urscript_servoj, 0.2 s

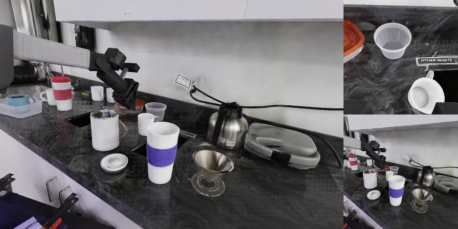R joints 1 115 106 -32 7 1, 537 -7 114, 75 -11 -65, -9 -99 7, 30. Camera 20 -492 348, 83 45 -34, 50 -86 8
servoj([0.0253, 2.0035, 1.8473, -0.5552, 0.1288, 0.0218])
rq_move(151)

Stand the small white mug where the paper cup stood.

servoj([-0.0029, 2.0167, 1.8795, -0.5584, 0.1386, 0.0181])
rq_move(149)
